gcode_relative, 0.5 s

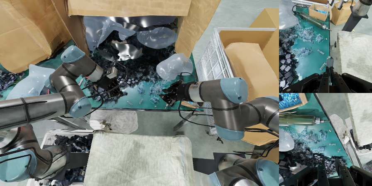R 332 -105 193, 32 55 -77, -87 49 -1, 30. L 347 120 139, -12 -49 -86, -99 -3 15, 5. Camera 57 -7 745, 45 4 -89, 4 -100 -2

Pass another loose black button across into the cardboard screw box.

T1 G91 G1 X6.5 Y40.5 Z-13.8 A4.8 B-2.6 C-0.6 S30.2
T2 G91 G1 X4.9 Y-52.7 Z7.6 A-6.4 B-5.5 C-20.6 S0.0
